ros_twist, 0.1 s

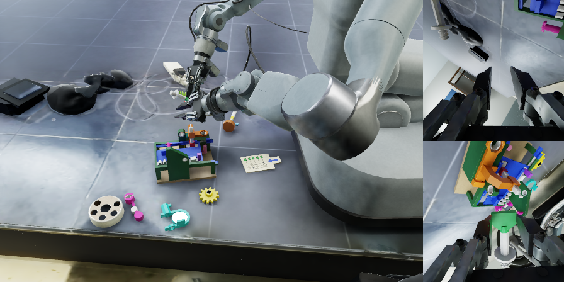R 427 -140 211, 28 66 -69, -60 69 41, 31. L 457 22 263, 71 -45 -54, 11 83 -54, 24. Camera 368 863 873, -1 -76 -65, -100 2 0

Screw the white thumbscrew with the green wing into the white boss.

right_twist: {linear: {x: 0.054, y: 0.155, z: 0.046}, angular: {x: 0.19, y: -0.22, z: 0.32}}
right_gripper: {position: 0.000}
left_twist: {linear: {x: 0.000, y: 0.000, z: 0.000}, angular: {x: 0.00, y: 0.00, z: 0.00}}
left_gripper: {position: 0.024}
